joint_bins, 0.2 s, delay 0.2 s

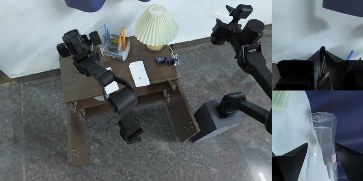R joints -4 49 36 10 0 -75, 340 -249 293, 100 -5 -7, 5 -27 96, 55. L joints 23 95 56 18 20 0, 472 365 182, 94 3 -33, 8 -99 12, 10. Camera -165 266 900, 39 -11 -91, -26 -97 1

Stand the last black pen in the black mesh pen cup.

128 128 128 128 128 128 47 128 133 123 137 128 128 22
